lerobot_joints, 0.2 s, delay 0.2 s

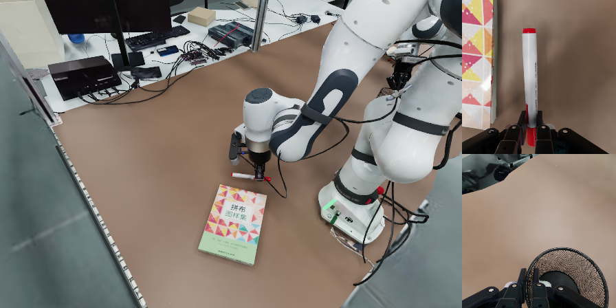R joints 28 2 22 -153 65 136 -143, 159 -151 102, -47 45 -76, 69 72 0, 10. L joints 41 -4 -7 -167 -4 153 -6, 239 690 49, -13 -13 -98, 70 -72 0, 14. Camera -54 1148 773, 46 -46 -76, -64 -77 8
{"right_j1.pos": 27.8, "right_j2.pos": 2.2, "right_j3.pos": 21.9, "right_j4.pos": -153.1, "right_j5.pos": 65.4, "right_j6.pos": 136.0, "right_j7.pos": -142.7, "right_grip.pos": 11, "left_j1.pos": 41.3, "left_j2.pos": -3.6, "left_j3.pos": -7.2, "left_j4.pos": -167.1, "left_j5.pos": -3.9, "left_j6.pos": 153.0, "left_j7.pos": -6.0, "left_grip.pos": 16}

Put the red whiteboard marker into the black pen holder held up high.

{"right_j1.pos": 27.3, "right_j2.pos": -4.0, "right_j3.pos": 21.6, "right_j4.pos": -153.4, "right_j5.pos": 62.4, "right_j6.pos": 131.6, "right_j7.pos": -137.3, "right_grip.pos": 1, "left_j1.pos": 36.9, "left_j2.pos": -8.4, "left_j3.pos": -9.6, "left_j4.pos": -162.4, "left_j5.pos": -10.3, "left_j6.pos": 136.2, "left_j7.pos": -9.9, "left_grip.pos": 0}
